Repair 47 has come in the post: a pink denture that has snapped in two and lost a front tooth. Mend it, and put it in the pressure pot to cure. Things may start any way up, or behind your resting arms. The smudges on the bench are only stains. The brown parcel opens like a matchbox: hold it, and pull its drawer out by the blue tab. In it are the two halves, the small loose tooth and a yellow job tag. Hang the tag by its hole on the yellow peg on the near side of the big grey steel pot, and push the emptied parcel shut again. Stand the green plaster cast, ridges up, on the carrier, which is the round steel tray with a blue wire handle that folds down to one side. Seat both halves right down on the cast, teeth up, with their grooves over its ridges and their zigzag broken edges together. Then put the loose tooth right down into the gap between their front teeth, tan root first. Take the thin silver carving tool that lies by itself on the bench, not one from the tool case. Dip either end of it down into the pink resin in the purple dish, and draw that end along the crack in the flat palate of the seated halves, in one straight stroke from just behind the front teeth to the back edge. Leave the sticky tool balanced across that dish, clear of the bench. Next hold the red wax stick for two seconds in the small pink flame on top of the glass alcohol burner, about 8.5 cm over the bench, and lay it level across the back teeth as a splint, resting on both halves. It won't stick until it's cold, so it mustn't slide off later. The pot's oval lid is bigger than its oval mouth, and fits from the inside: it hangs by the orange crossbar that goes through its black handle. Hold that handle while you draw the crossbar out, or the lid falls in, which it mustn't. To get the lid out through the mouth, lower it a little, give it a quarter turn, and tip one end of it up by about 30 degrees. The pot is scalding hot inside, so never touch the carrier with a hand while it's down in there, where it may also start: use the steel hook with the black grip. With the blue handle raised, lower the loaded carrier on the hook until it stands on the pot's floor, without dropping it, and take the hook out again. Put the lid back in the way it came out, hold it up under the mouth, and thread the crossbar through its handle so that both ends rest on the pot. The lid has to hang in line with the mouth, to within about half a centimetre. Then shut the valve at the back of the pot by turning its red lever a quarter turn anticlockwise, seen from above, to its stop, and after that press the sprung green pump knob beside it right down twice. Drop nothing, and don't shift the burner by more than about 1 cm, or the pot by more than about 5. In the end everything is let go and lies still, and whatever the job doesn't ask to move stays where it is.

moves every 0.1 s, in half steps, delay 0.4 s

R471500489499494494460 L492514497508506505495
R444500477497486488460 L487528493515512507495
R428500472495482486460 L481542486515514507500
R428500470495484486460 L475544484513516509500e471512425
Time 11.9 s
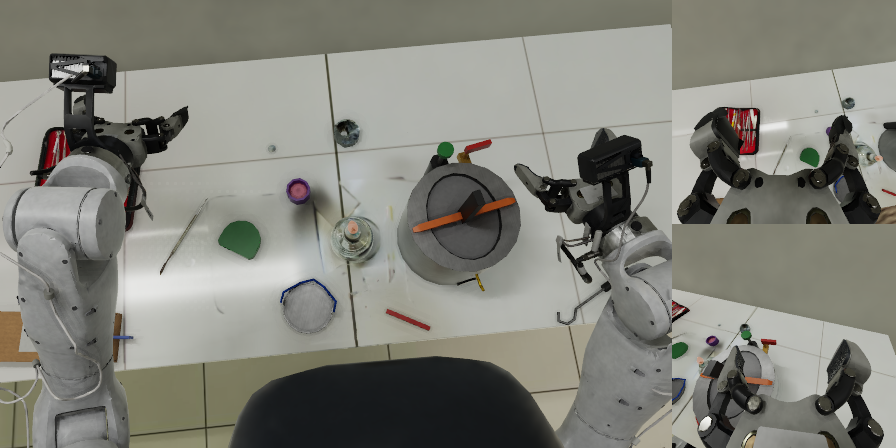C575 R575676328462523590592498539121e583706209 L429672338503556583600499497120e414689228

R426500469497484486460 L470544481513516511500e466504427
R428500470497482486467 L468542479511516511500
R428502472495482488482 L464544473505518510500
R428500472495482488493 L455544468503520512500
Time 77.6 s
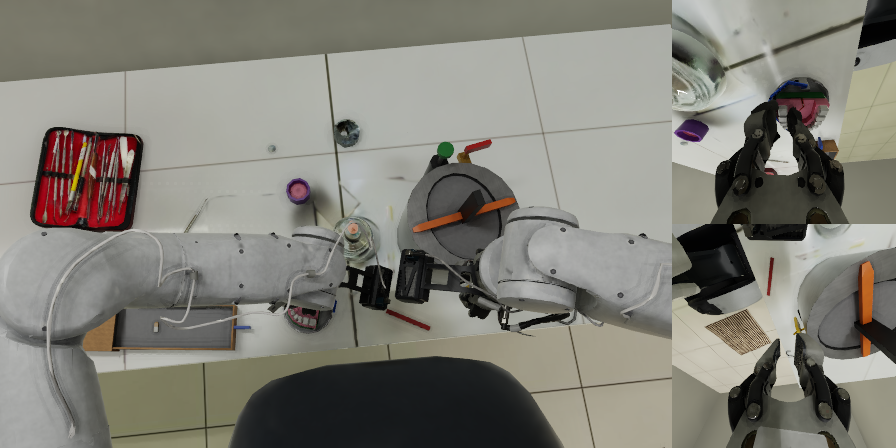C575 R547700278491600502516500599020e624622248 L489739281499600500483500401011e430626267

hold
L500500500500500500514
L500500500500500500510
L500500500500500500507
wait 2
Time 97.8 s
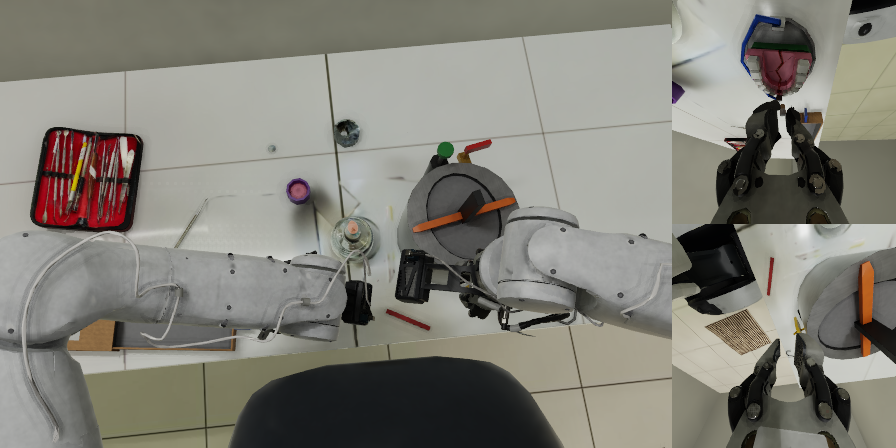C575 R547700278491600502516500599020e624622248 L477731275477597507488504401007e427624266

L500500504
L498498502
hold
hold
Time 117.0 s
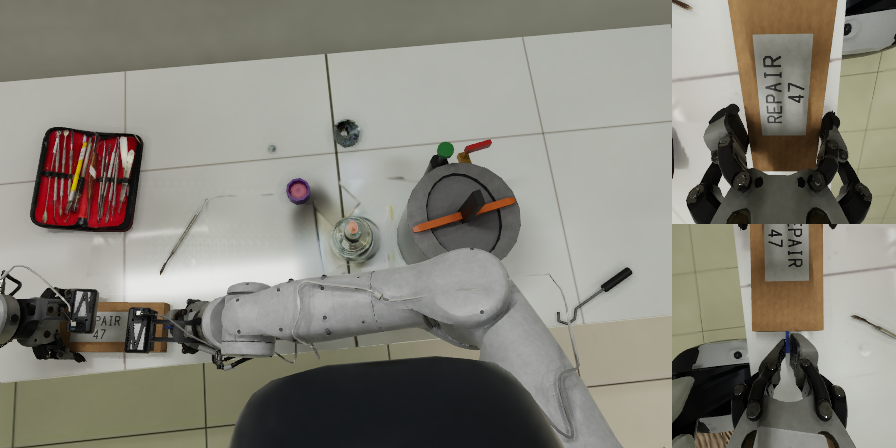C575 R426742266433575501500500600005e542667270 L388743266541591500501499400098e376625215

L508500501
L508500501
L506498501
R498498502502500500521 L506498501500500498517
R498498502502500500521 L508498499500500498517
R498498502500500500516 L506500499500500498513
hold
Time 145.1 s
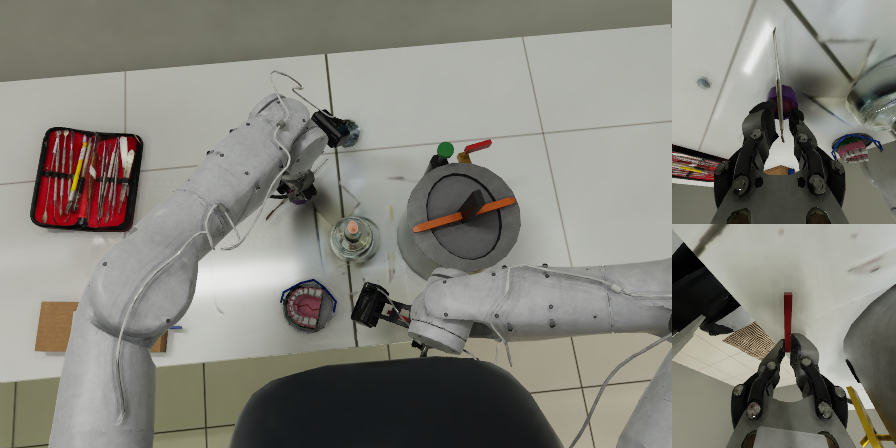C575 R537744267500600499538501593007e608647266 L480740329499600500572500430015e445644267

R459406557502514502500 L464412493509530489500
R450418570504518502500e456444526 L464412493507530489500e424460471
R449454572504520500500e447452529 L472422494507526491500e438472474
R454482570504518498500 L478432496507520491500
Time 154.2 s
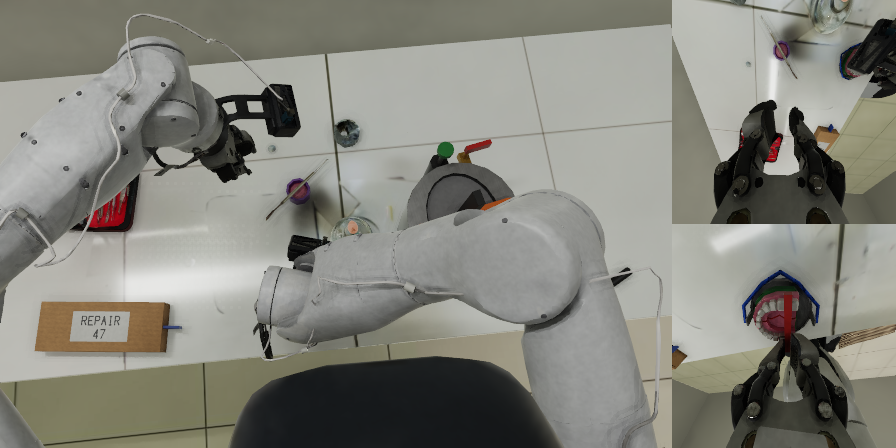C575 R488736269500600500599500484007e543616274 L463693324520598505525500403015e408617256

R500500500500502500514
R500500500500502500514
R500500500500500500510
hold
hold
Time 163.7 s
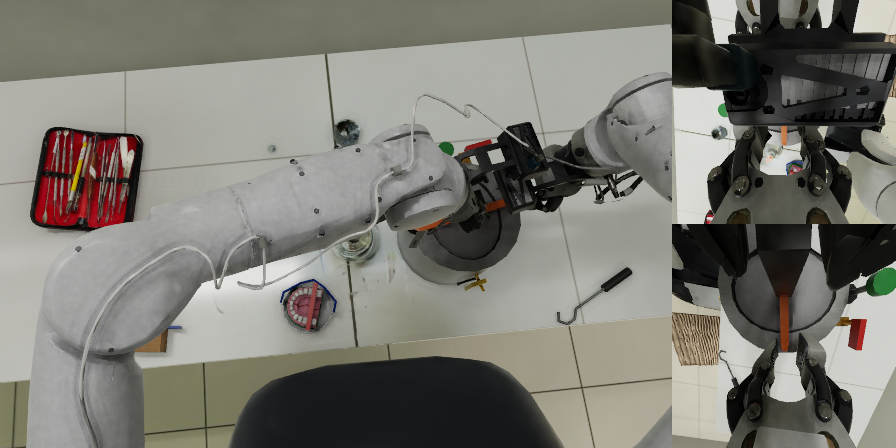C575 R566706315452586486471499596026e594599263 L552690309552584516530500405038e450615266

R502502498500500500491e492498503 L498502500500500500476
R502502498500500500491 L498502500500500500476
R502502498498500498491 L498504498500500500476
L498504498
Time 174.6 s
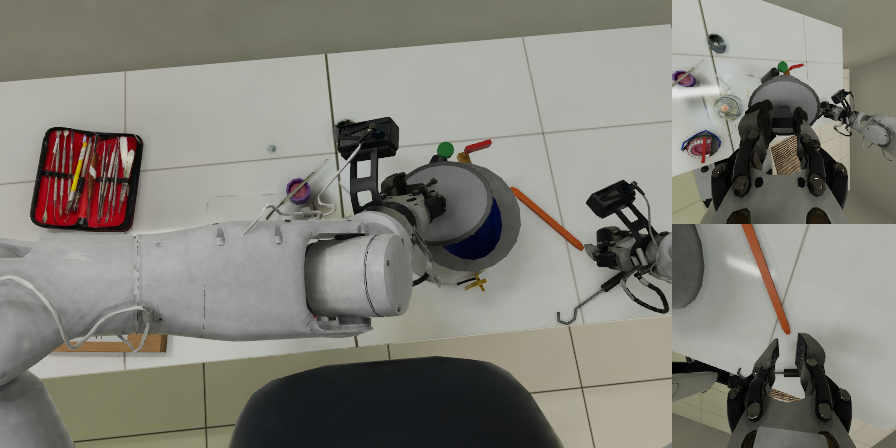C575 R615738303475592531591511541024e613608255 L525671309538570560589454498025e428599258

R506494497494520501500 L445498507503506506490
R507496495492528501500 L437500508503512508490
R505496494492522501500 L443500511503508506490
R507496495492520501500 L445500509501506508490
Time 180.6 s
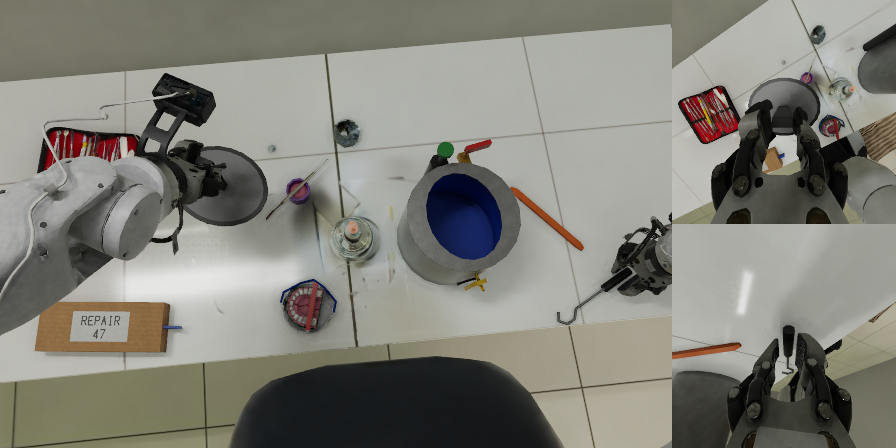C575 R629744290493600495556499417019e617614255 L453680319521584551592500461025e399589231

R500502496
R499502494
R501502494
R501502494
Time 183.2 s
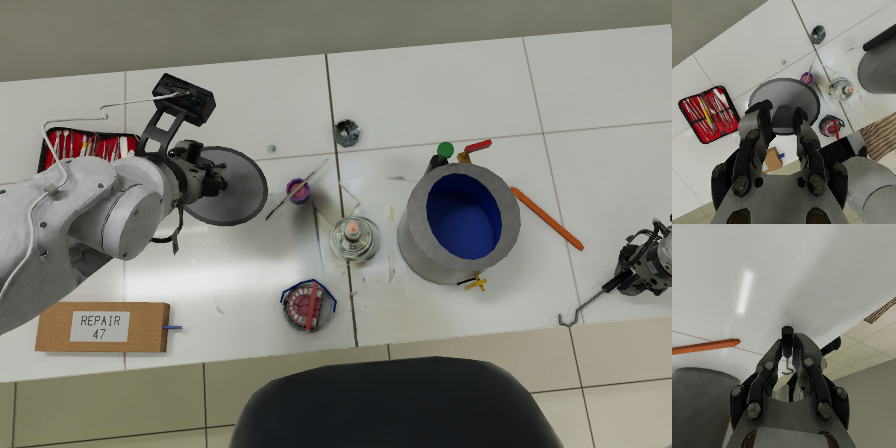C575 R629741289493600496558501419014e617612253 L453680319521584551592500461025e399589231

R475432512518468506490
R475432512520468506490
R475432510520468506490e496460453
R475432510517468508490
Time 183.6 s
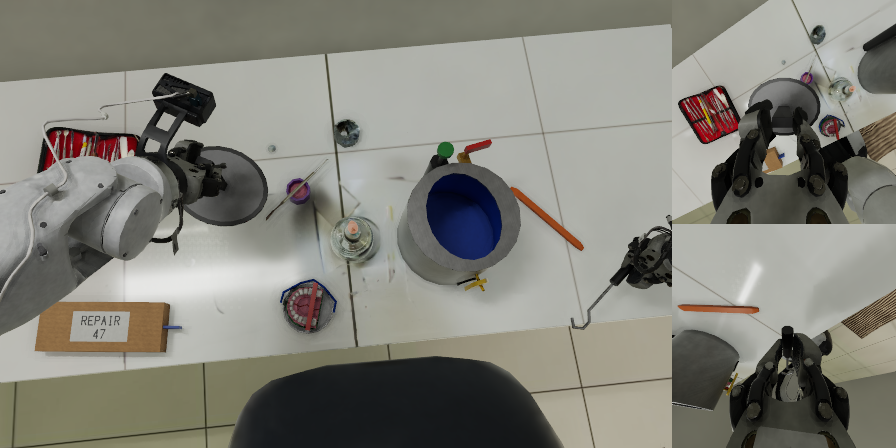C575 R624727292488599504573512433014e615600247 L453680319521584551592500461025e399589231

R471434511517468508490
R471436511520468506490
R465438509519468508490
R463438509519470510490
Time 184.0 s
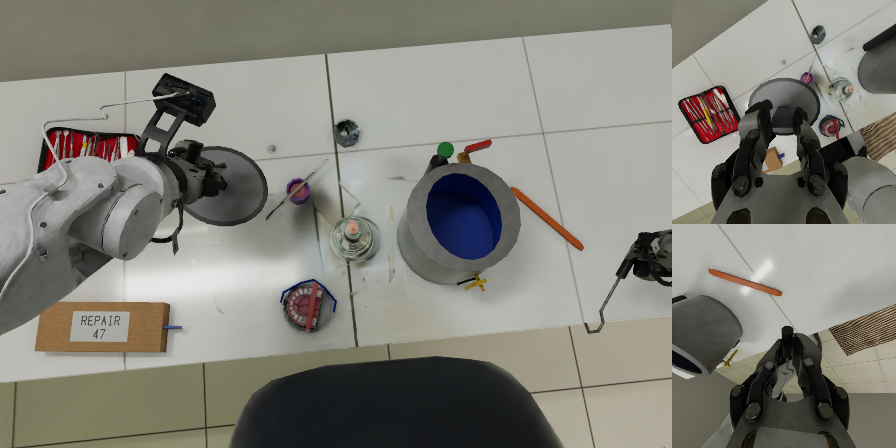C575 R619714294481597513586523454014e613592239 L453680319521584551592500461025e399589231

R459442510519470510490
R457444510521470508490
R451446508521470510490
R447448507521470512490
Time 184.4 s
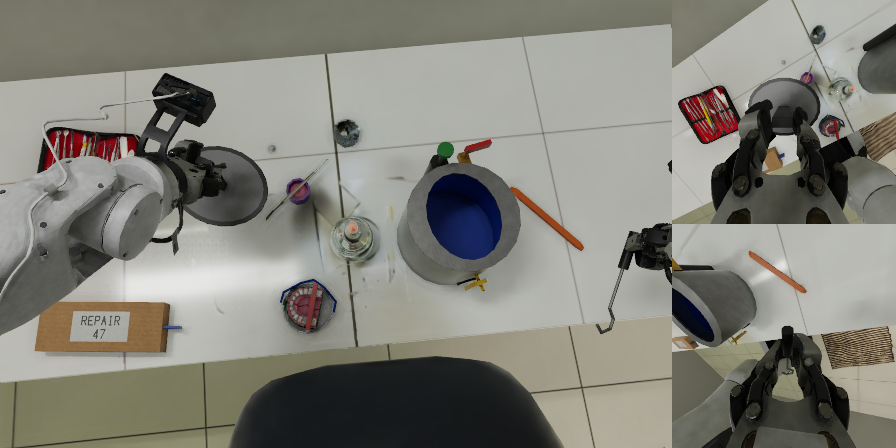C575 R612702296472594520592533479014e612586231 L453680319521584551592500461025e399589231

R443452507521470512490
R437454508523472512490
R433456508523472512490
R431460506521472514490
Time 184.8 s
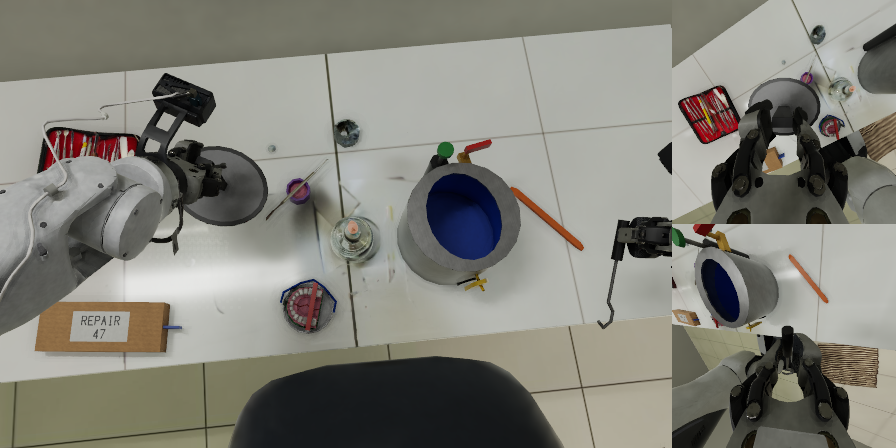C575 R603691297460588526591540505014e612584224 L453680319521584551592500461025e399589231

R453474504513482509490
R451476504513484509490
R437472504517478512490
R446476503513482511490
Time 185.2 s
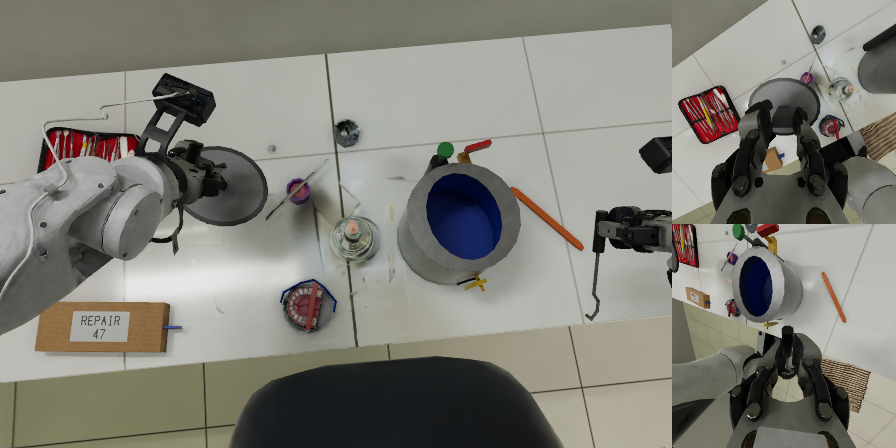C575 R591683298447580529584545529014e614584219 L453680319521584551592500461025e399589231

R446478501513484511490e527528486
R436476502517480514490e535536485
R440478503515482513490
R442478503515482511490
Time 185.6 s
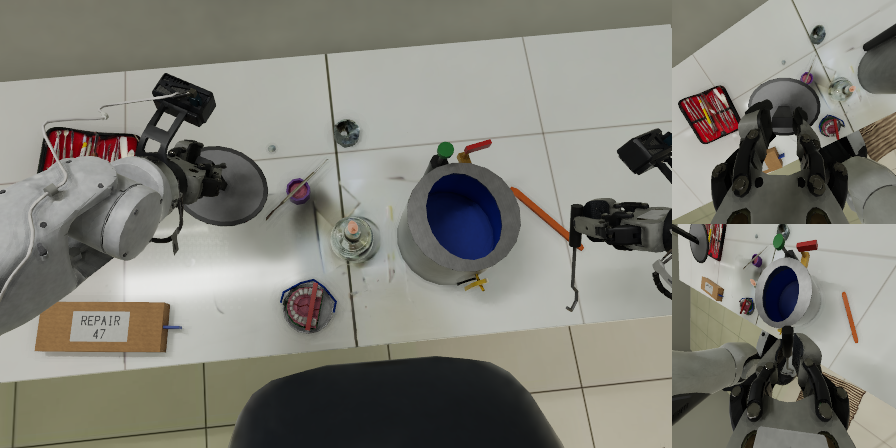C575 R581678299438573529576547545014e616586216 L453680319521584551592500461025e399589231

R432476502517480512490
R440478501515482511490
R440480499515482513490e532546505
R432480500517480514490e535556511
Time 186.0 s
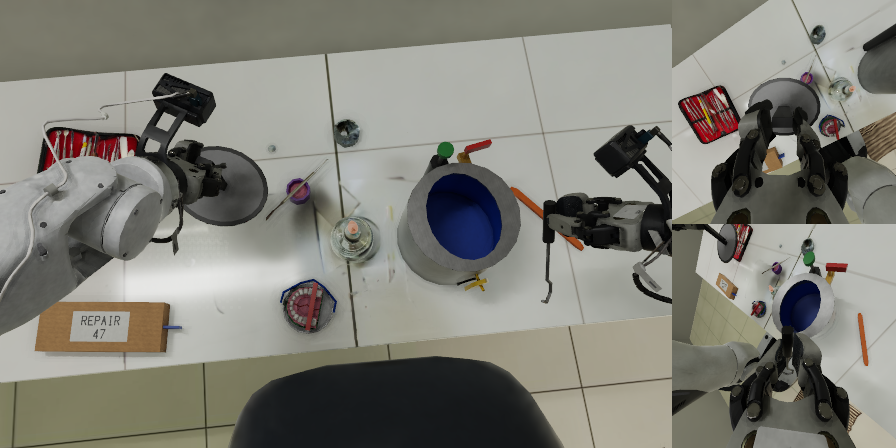C575 R570674299429565527566548558014e621592215 L453680319521584551592500461025e399589231

R438480498515482513490
R438482498515482511490
R430484498517480514490
R438484496515484511490
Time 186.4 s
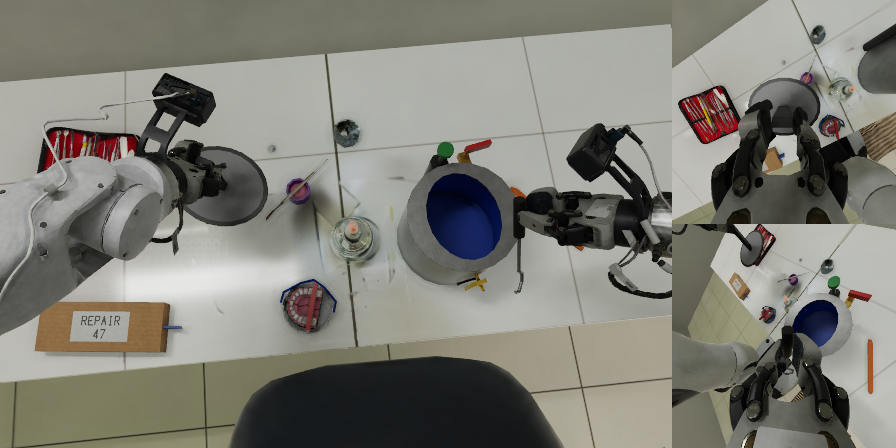C575 R558671299421557524554545571014e626598217 L453680319521584551592500461025e399589231

R440490495517486512490
R430492492521482512490e518562528
R439494489515484511490
R439500489517488510490
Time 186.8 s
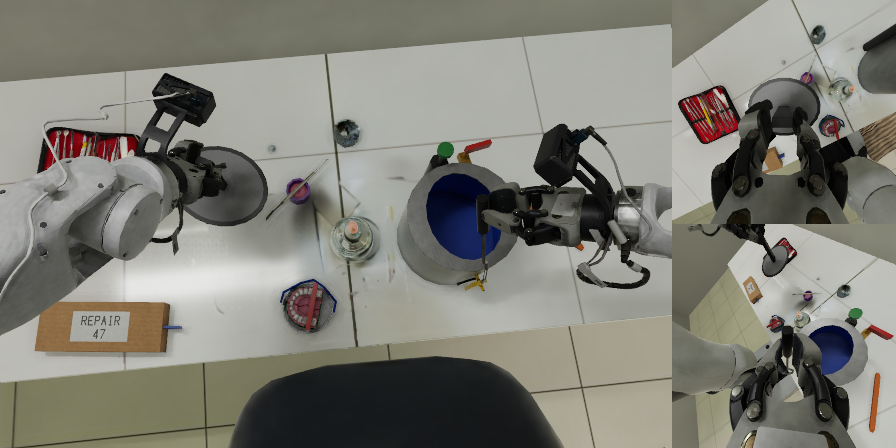C575 R545668299414548519541540582014e630608221 L453680319521584551592500461025e399589231

R433508486523488508490
R437510480519488508490
R442520477520492506490
R438528474524494506490
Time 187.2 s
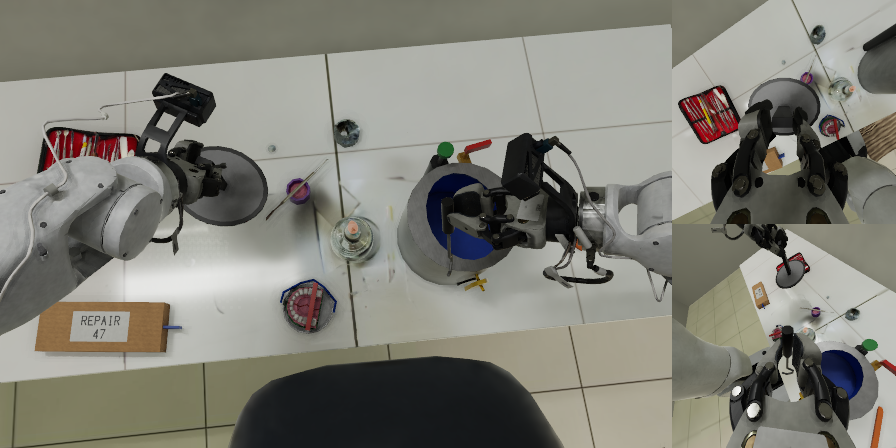C575 R533666298409539516530531590014e633617226 L453680319521584551592500461025e399589231

R441528469520494506490
R449538465520498504490e493518530
R451544464524500502490e493522530
R453546460520502504490
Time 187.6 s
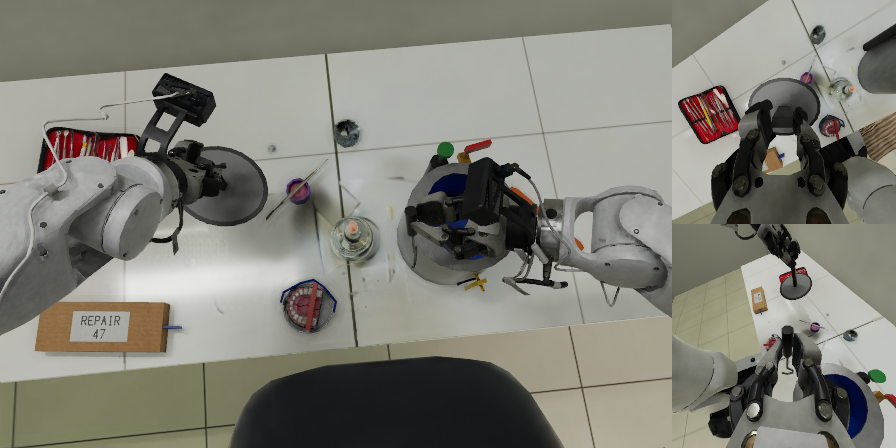C575 R521669296407532517523516596014e632620232 L453680319521584551592500461025e399589231

R457550460520504502490
R462556458520506500490
R462556454520506500490
R462558454520506500490
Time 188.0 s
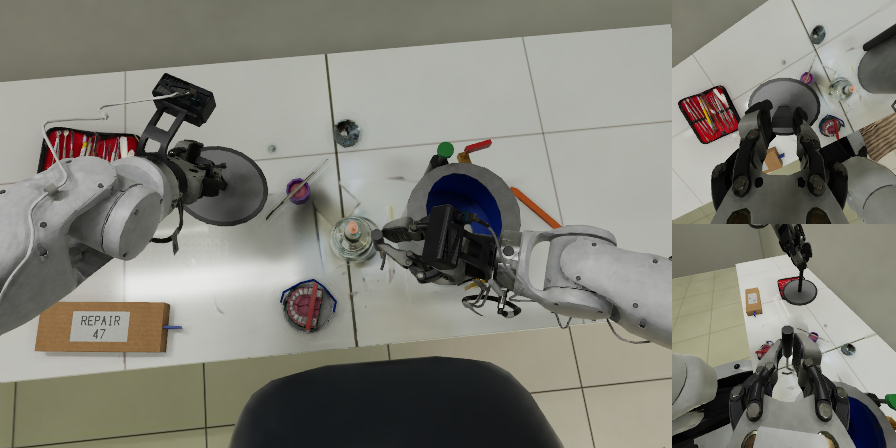C575 R511677291406527523524500597014e629622239 L453680319521584551592500461025e399589231

R462558452518506500490
R466556455516504501490e459560559
R475536466508502501490e473548534
R482530478508504501490
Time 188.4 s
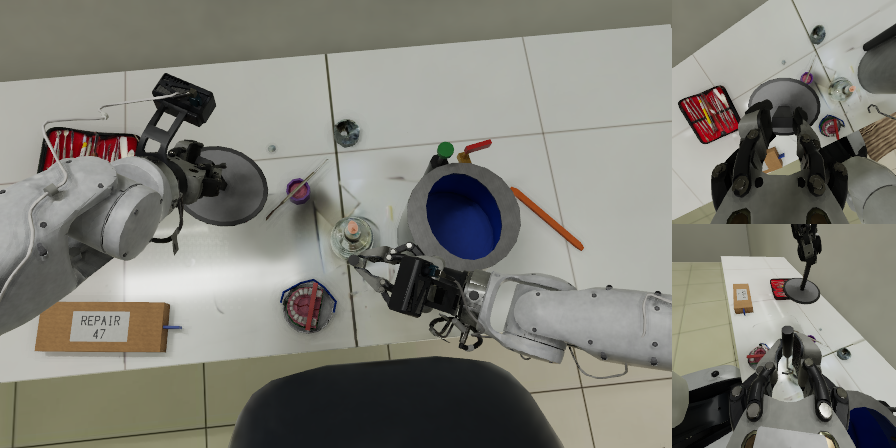C575 R504687285408522534530483594014e624626249 L453680319521584551592500461025e399589231

R482526482512504501490
R482528478508502501490
R485522485506502501490
R487516489506502501490
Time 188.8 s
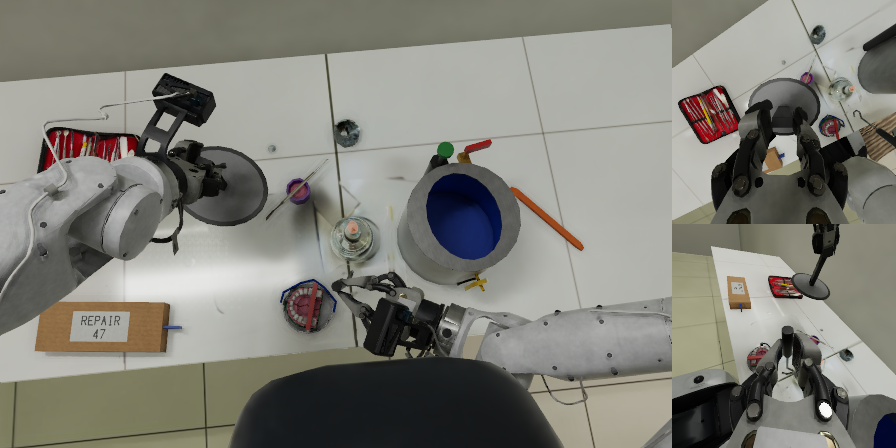C575 R499696278410518540534473590014e617634259 L453680319521584551592500461025e399589231

R489512491506502501490e496534500
R491510491506500501490e503534494
R494510495504502500490
R494510495504504500490
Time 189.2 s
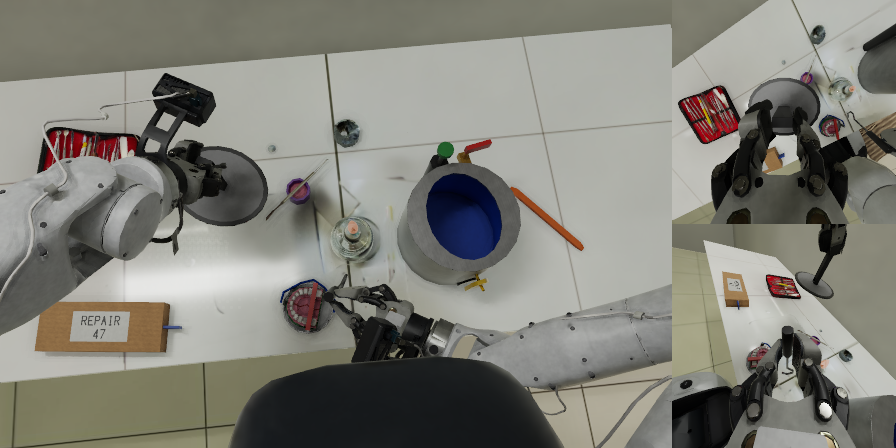C575 R496701276411515543537468587014e612641264 L453680319521584551592500461025e399589231

R491508493506502501490
R492506495e503520494
Re509514491
hold
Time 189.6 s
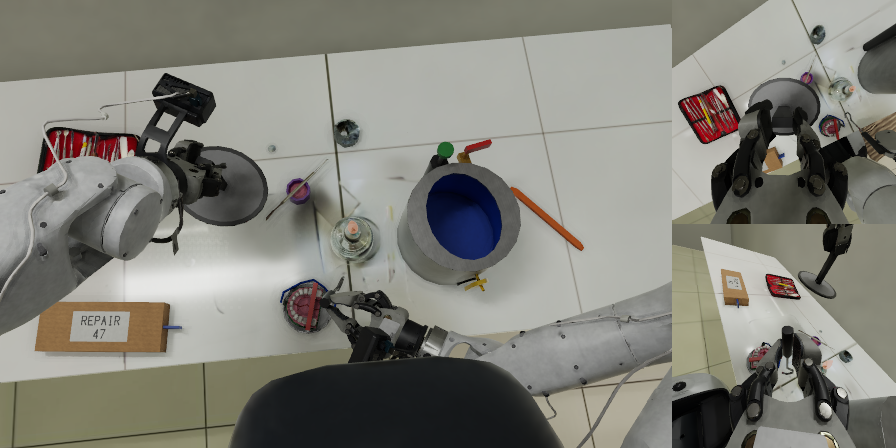C575 R495703274412514545538464585014e611646264 L453680319521584551592500461025e399589231

hold
hold
hold
hold
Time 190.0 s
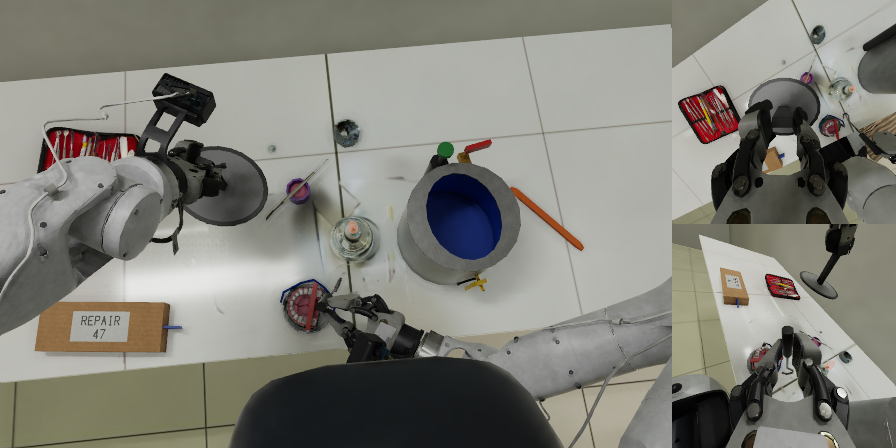C575 R494705273412513545538463585014e610650264 L453680319521584551592500461025e399589231

R500518500
R500536500
R500540496
R498532496e508538481
R495516491e514534477
R497508490
R493500485
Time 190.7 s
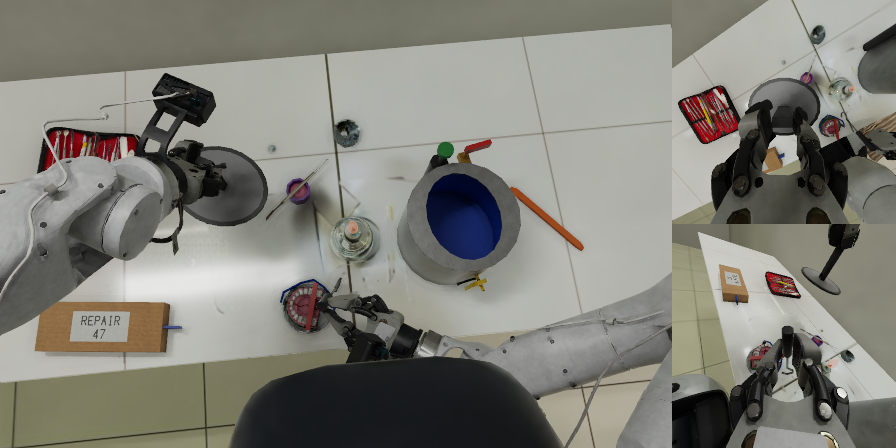C575 R494709273412513545538462584014e610652264 L453680319521584551592500461025e399589231

R493496483
R491494483e510518483
R493496483e514520477
R497492492496502502490
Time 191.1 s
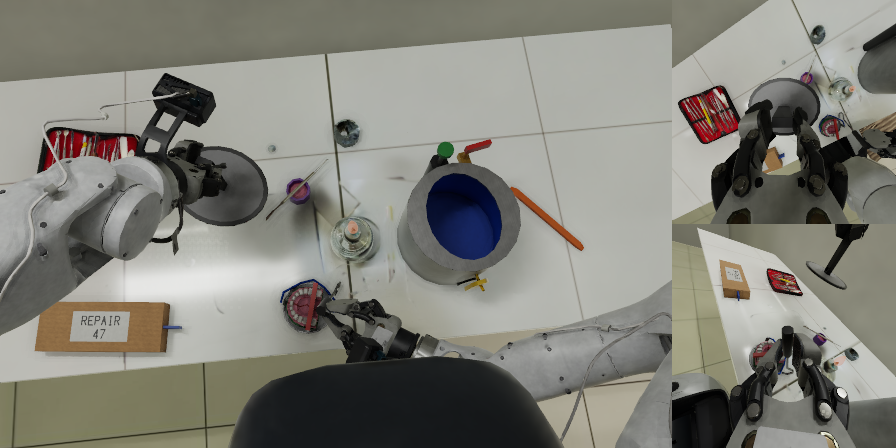C575 R493712272412513546538462584014e611658261 L453680319521584551592500461025e399589231

R497488494494500503490
R500484504491500505490
R503482512490500505490e526500474
R502480518490500505490e529500470
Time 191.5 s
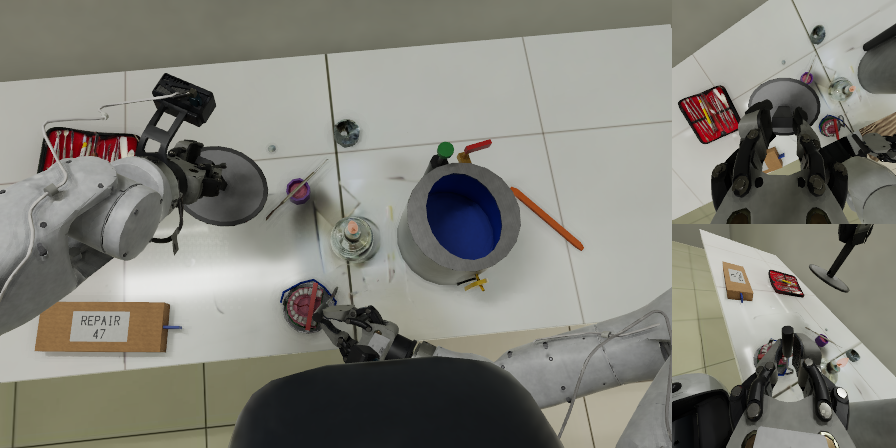C575 R492711269412513546538462584014e612660259 L453680319521584551592500461025e399589231

R504480518487502507490
R504478518487500507490
R504476518487498507490
R502474520487494507490
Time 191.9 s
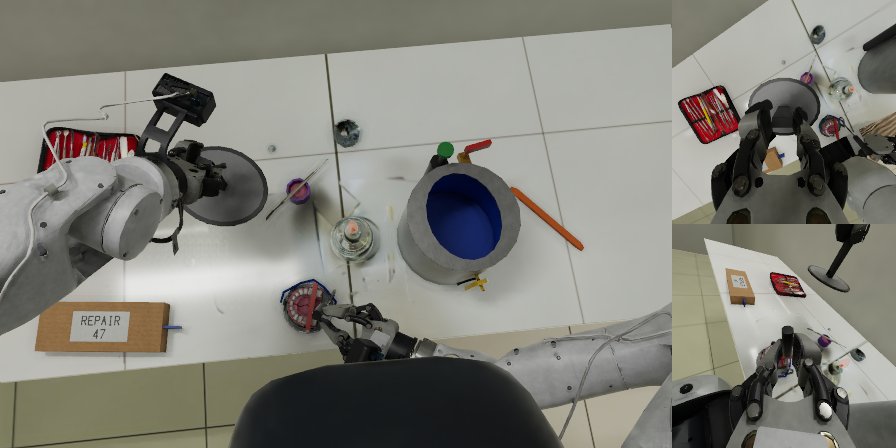C575 R492709270411514544538469587014e615660256 L453680319521584551592500461025e399589231

R502472522487492509490
R502470524489492509490
R502472524487490507490
R498470522488486505490
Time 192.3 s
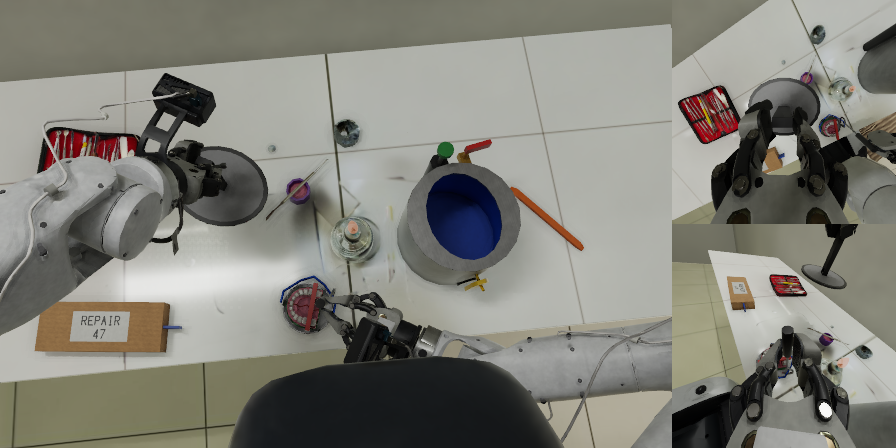C575 R493706274410515542538480590014e619658253 L453680319521584551592500461025e399589231

R496466524490484505490
R488464517491484505490
R483464511492482503490
R476466498494482501490
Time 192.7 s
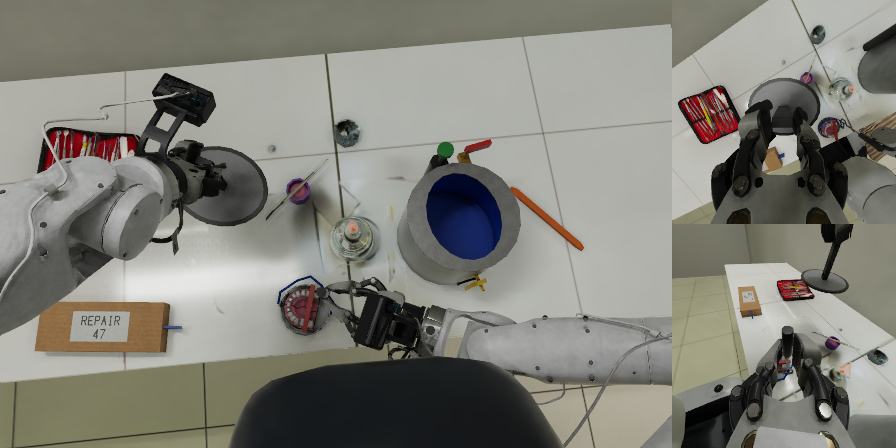C575 R493701277406514532531491595014e621654251 L453680319521584551592500461025e399589231

R472468494498482502490
R477478488500486502490
R485486493500492500490e496506504
R489492491e498508500
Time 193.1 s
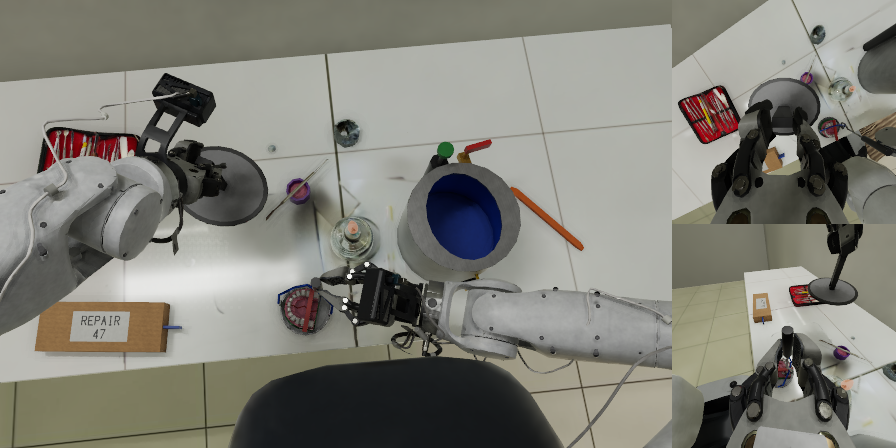C575 R490695279403514519519500598014e621650253 L453680319521584551592500461025e399589231

R489492491500496502490
R489492487
R489492487500494500490
R493494491
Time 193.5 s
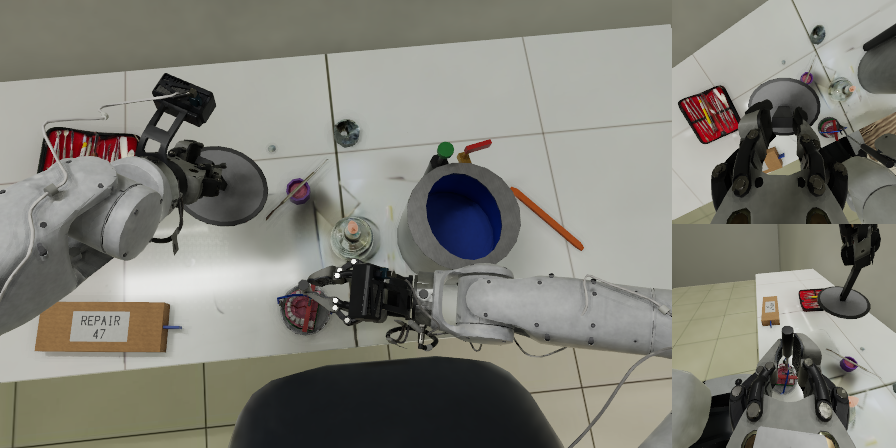C575 R487692277402514511511500599014e620649255 L453680319521584551592500461025e399589231

R496494498
hold
hold
hold
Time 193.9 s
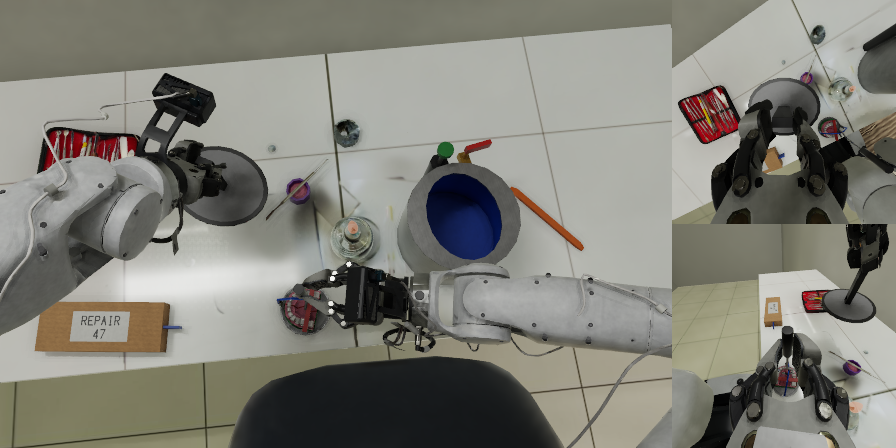C575 R485691275401514508508500600014e619650256 L453680319521584551592500461025e399589231

hold
R498496498
R498494498
R498486498
R500480498
R502464500
R506452503
R513434507502502504490
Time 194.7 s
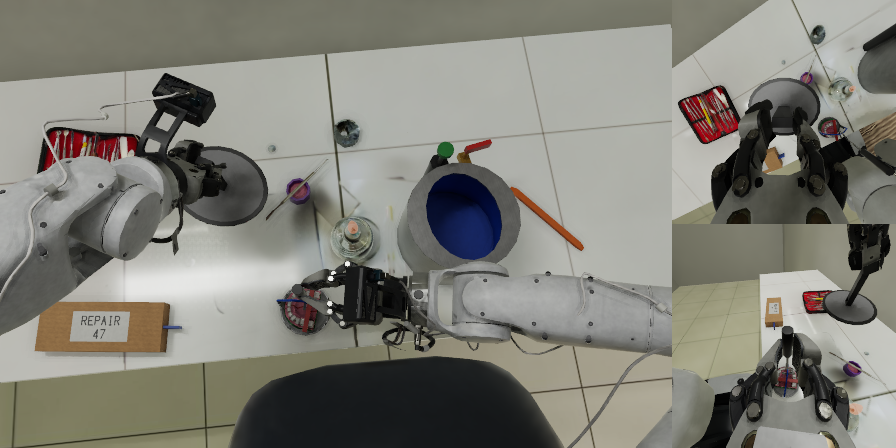C575 R485690275401514507508500600014e619649256 L453680319521584551592500461025e399589231

R521424512
R525418512
R525416514502504500490
R527416516e528486460
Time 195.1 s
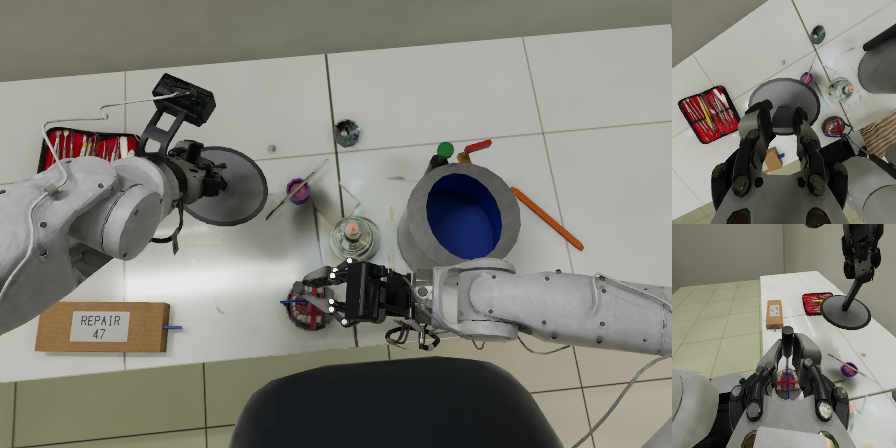C575 R486684276401515508508501600014e621646254 L453680319521584551592500461025e399589231

R527414514504502502490e524490460
R532420519504504504490
R538426519504506502490
R548434526502508500490
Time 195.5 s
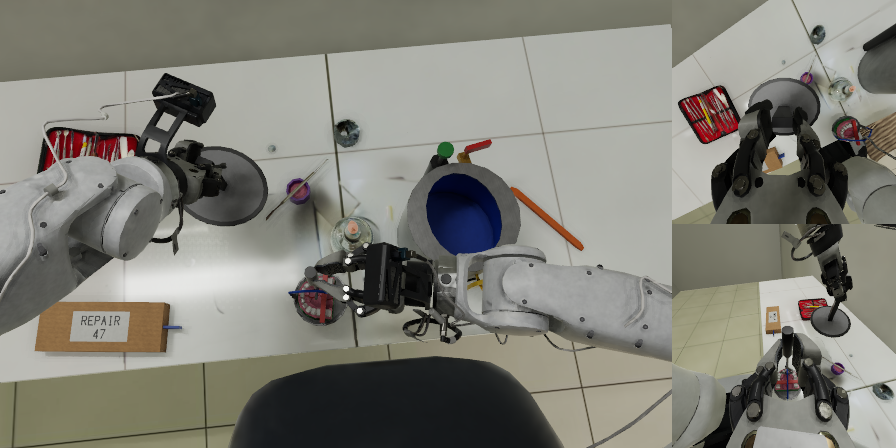C575 R491669278402515509510502600014e626641247 L453680319521584551592500461025e399589231

R552440529502508500490
R557452533504508502490
R563462538504510502490
R544478528502508500490
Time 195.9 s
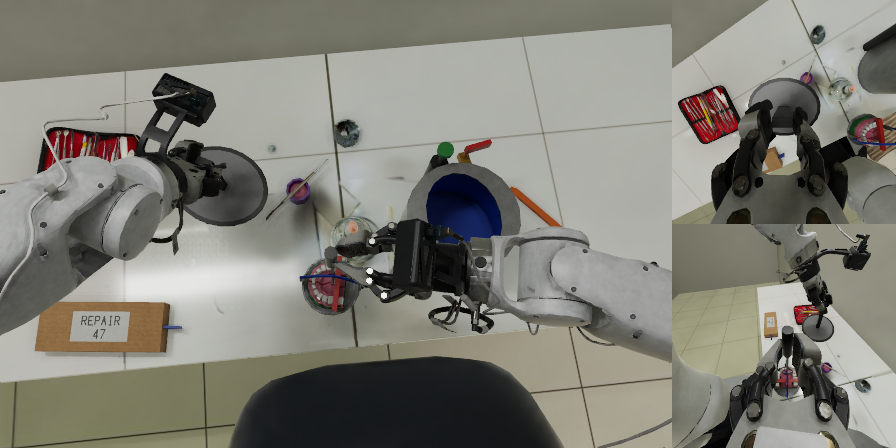C575 R498655282402514512512502599014e631639239 L453680319521584551592500461025e399589231

R544486528502508500490
R555490531500508502490
R546492530500510502490
R546496528500510502490
